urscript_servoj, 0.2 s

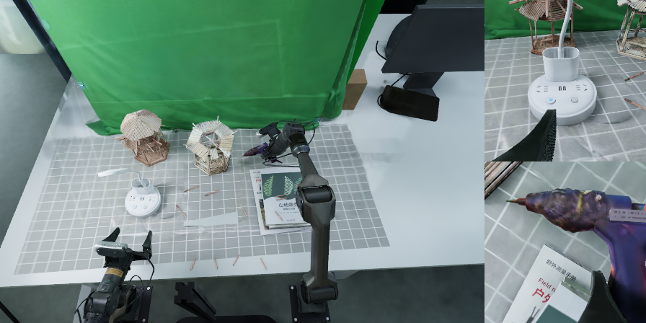R joints 8 134 -117 13 66 -34, 516 -192 89, 22 24 -94, 60 -80 -6, 36. L joints -6 -1 0 -4 19 4, 176 277 140, 95 -10 -28, -11 -99 -1, 100. Camera -111 -49 1025, 54 -3 -84, -2 -100 2
servoj([0.1317, 2.3366, -2.0482, 0.2301, 1.1581, -0.6001]) # right
rq_move(163) # right
servoj([-0.1050, -0.0103, 0.0074, -0.0771, 0.3333, 0.0781]) # left
rq_move(0) # left

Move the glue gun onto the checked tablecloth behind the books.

servoj([0.0061, 2.4817, -2.2735, 0.2884, 1.1588, -0.7656]) # right
rq_move(255) # right
